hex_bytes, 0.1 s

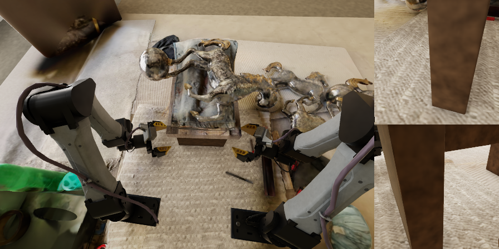R 179 582 205, -88 14 46, 47 2 88, 90. L -120 613 229, 95 21 23, 24 -2 -97, 90. Camera 696, -4 90 42, 100 5 0

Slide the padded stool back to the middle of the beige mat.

done
